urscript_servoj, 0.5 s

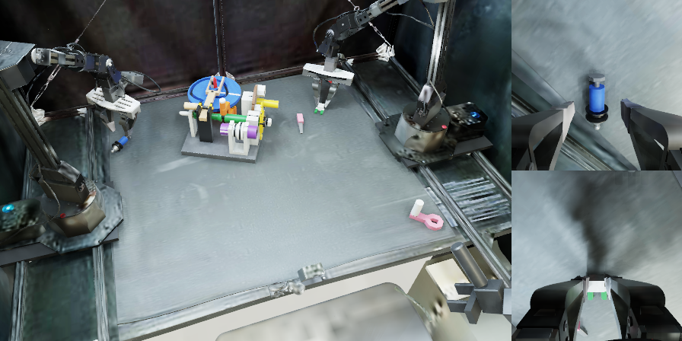R joints -62 10 35 17 52 57, 237 -272 14, -19 15 -97, -63 -78 0, 17. L joints 62 -3 40 1 52 14, 246 342 53, 1 0 -100, -68 -73 0, 44. Camera -712 228 864, 64 -19 -74, -29 -96 0
servoj([-1.0734, 0.1693, 0.6061, 0.2995, 0.9005, 0.9930]) # right
rq_move(184) # right
servoj([1.0852, -0.0578, 0.6951, 0.0146, 0.9142, 0.2393]) # left
rq_move(69) # left

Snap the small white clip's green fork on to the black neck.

servoj([-1.0722, 0.1152, 0.5836, 0.2842, 0.9750, 1.0213]) # right
rq_move(255) # right
servoj([1.0852, -0.0578, 0.6951, 0.0146, 0.9153, 0.2393]) # left
rq_move(66) # left
